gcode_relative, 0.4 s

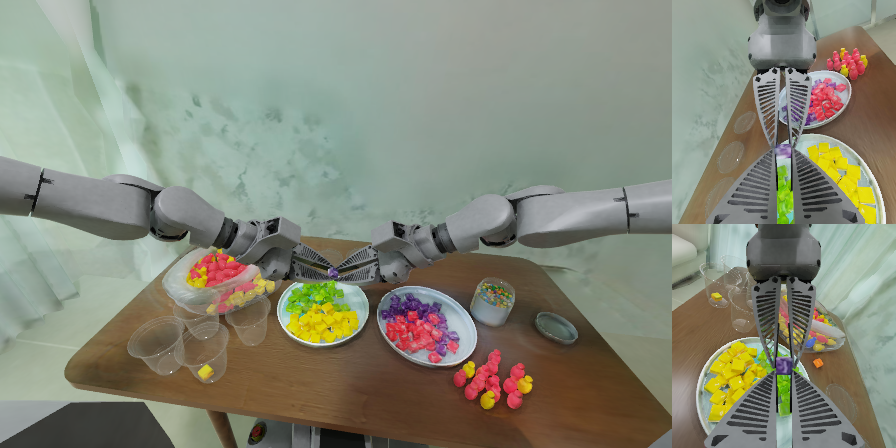R 250 2 130, 28 75 -60, 91 0 42, 17. L 246 34 138, 29 -74 -61, -90 0 -43, 19. Base. Camera -241 26 555, 86 -2 -50, -1 -100 2

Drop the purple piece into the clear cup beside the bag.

T1 G91 G1 X0.0 Y0.0 Z0.0 A0.0 B0.0 C0.0 S25.9
T2 G91 G1 X-0.7 Y-1.3 Z0.8 A0.0 B0.0 C0.0 S13.3
